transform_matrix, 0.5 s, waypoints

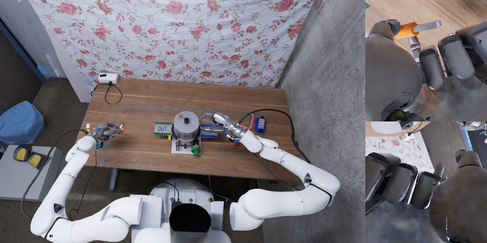R 451 -64 329, -8 85 -53, -95 -22 -22, 27, tips -58 -145 228, -56 -180 230, -21 -142 134, -1 -145 130, 17 -145 120. L 475 394 161, 8 -73 -68, 64 56 -53, 14, tips -73 155 213, -73 180 214, -35 150 115, -15 151 116, 7 157 113. Camera -93 26 1264, 51 0 -86, 5 -100 2
right matrix: 0.299 -0.951 -0.077 0.451 -0.483 -0.221 0.847 -0.064 -0.823 -0.217 -0.525 0.329; gripper: 0.027; thumb: -0.058 -0.145 0.228; index: -0.056 -0.180 0.230; middle: -0.021 -0.142 0.134; ring: -0.001 -0.145 0.130; little: 0.017 -0.145 0.120
left matrix: -0.766 0.639 0.076 0.475 0.393 0.558 -0.731 0.394 -0.510 -0.530 -0.678 0.161; gripper: 0.014; thumb: -0.073 0.155 0.213; index: -0.073 0.180 0.214; middle: -0.035 0.150 0.115; ring: -0.015 0.151 0.116; little: 0.007 0.157 0.113

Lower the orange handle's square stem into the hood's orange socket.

right matrix: 0.376 -0.927 0.002 0.440 -0.504 -0.202 0.840 -0.057 -0.778 -0.317 -0.543 0.347; gripper: 0.030; thumb: -0.057 -0.146 0.228
left matrix: -0.604 0.718 -0.346 0.462 0.511 0.016 -0.859 0.223 -0.612 -0.696 -0.376 0.228; gripper: 0.000
